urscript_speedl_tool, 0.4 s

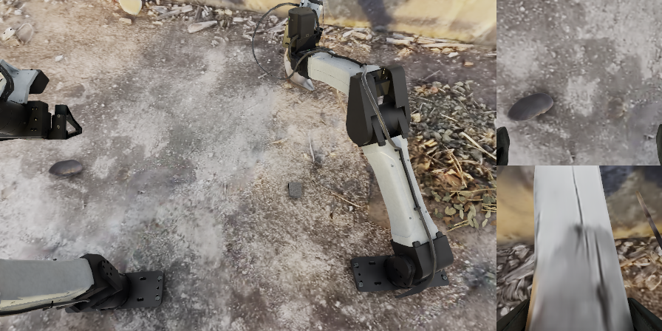R 174 496 744, 23 25 94, 96 7 -26, 61. L -417 427 309, 0 92 40, 100 -1 1, 97. Camera 617, 0 89 46, 100 1 0

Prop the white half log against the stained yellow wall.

speedl(in_tool([-0.022, 0.001, 0.015, 0.00, 0.00, 0.01]), a=5) # right
rq_move(203) # right
speedl(in_tool([0.000, 0.000, 0.000, 0.00, 0.00, 0.00]), a=5) # left
rq_move(1) # left
